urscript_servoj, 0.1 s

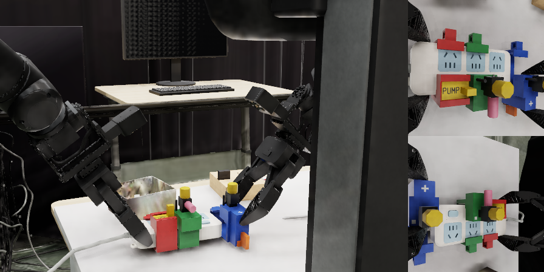R joints 2 -42 53 -110 7 21 34, 189 -15 52, 3 66 -75, 100 -3 1, 60. L joints -21 60 -74 -100 10 10 -29, 231 151 25, -1 -57 -82, -100 2 0, 69. Camera -599 405 400, 89 -40 -21, -41 -91 0
servoj([0.0307, -0.7391, 0.9228, -1.9118, 0.1190, 0.3747, 0.5964]) # right
rq_move(89) # right
servoj([-0.3739, 1.0389, -1.2974, -1.7368, 0.1690, 0.1798, -0.4984]) # left
rq_move(65) # left

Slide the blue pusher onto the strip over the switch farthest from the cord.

servoj([0.0225, -0.7198, 0.9336, -1.9138, 0.1294, 0.3935, 0.5991]) # right
rq_move(205) # right
rq_move(177) # left
